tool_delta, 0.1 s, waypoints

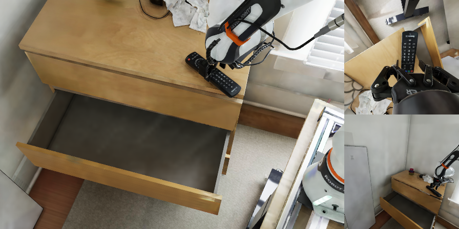R 138 926 700, 0 100 -3, -71 -2 -70, 72. Camera 963, 0 86 51, 100 0 0

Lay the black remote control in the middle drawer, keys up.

R496498515503497502501
